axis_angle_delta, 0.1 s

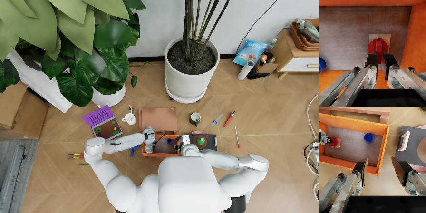R 311 -67 235, 35 13 -93, 12 -99 -9, 44. L 353 140 81, 0 0 -100, 9 100 -1, 8. Camera 44 59 1506, 41 0 -91, -5 -100 -2

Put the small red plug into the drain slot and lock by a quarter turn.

right position: 0.4 -0.1 -0.6; rotation: -0.41 0.35 -0.84 6.0; gripper: 4.3
left rotation: -0.38 0.93 0.00 0.1; gripper: 0.0
